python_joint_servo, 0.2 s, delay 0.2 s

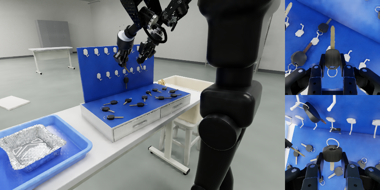R joints 112 -18 -45 88 -9 5 -5, 439 -18 274, 38 40 -83, 13 -92 -38, 32. L joints -90 31 35 -109 27 36 18, 447 111 276, 54 -27 -79, -16 90 -42, 29. Camera -186 624 410, 64 -67 -36, -72 -69 0
right.servo_j([1.949, -0.313, -0.784, 1.529, -0.158, 0.087, -0.091])
right.gripper.move(0.032)
left.servo_j([-1.567, 0.534, 0.607, -1.895, 0.477, 0.623, 0.315])
left.gripper.move(0.029)

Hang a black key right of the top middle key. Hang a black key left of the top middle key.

right.servo_j([1.998, -0.320, -0.816, 1.626, -0.262, -0.106, -0.100])
right.gripper.move(0.018)
left.servo_j([-1.607, 0.483, 0.647, -1.881, 0.707, 0.628, 0.455])
left.gripper.move(0.015)
